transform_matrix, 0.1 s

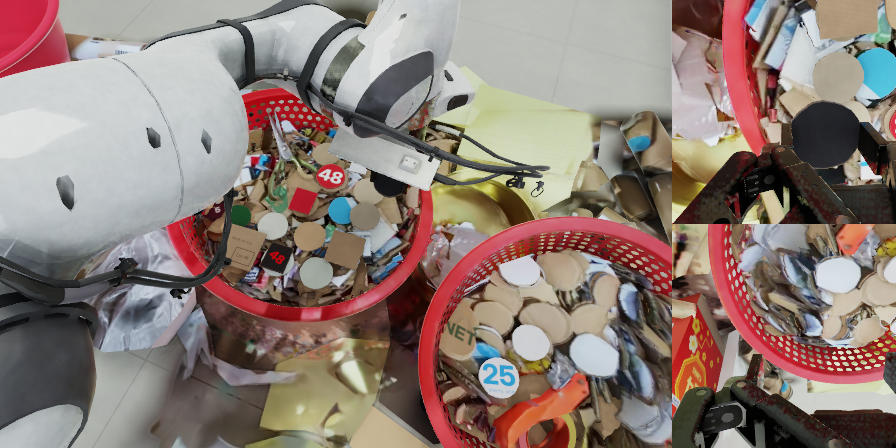R 351 -363 407, 51 1 -86, 1 100 2, 88. L 581 64 267, -1 0 -100, 9 100 0, 52. Camera 157 5 876, 46 17 -87, 33 -94 0
right matrix: -0.863 0.014 0.506 0.351 0.021 1.000 0.007 -0.363 -0.505 0.017 -0.863 0.407; gripper: 0.088
left matrix: -0.996 0.094 -0.005 0.581 0.094 0.996 -0.002 0.064 0.005 -0.002 -1.000 0.267; gripper: 0.052

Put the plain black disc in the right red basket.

left matrix: -0.992 0.130 -0.005 0.554 0.130 0.992 -0.001 0.032 0.005 -0.001 -1.000 0.294; gripper: 0.042
